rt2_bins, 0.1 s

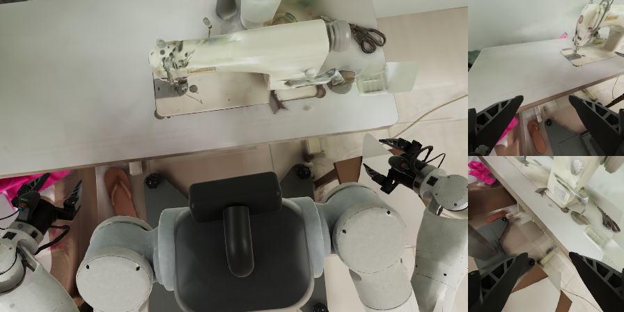R 164 -397 67, 60 37 -71, 72 -64 27, 74. L 209 417 112, 75 -32 -58, -38 -92 1, 82. Camera 13 9 1075, 20 -3 -98, -15 -99 0

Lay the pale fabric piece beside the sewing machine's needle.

0 124 128 125 124 129 133 30 126 129 128 128 128 128 0
